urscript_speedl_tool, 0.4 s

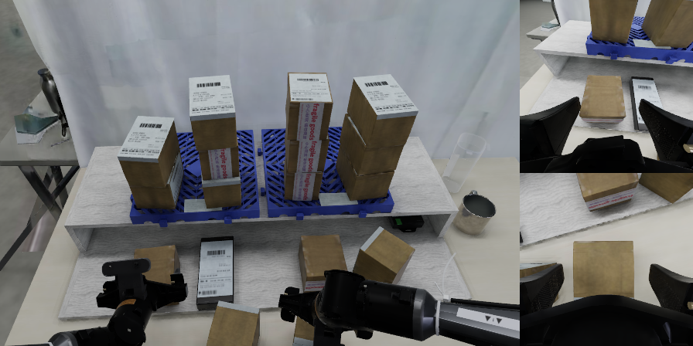R 115 661 295, 5 94 33, 98 3 -22, 99. L -220 693 389, -5 57 82, 99 -5 9, 98. Camera 828, 0 71 71, 100 0 0

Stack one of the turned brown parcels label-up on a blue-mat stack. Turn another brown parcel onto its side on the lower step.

speedl(in_tool([-0.011, -0.009, -0.001, 0.01, 0.01, -0.02]), a=5) # right
rq_move(0) # right
speedl(in_tool([-0.010, -0.011, 0.003, 0.06, -0.01, 0.03]), a=5) # left
rq_move(0) # left
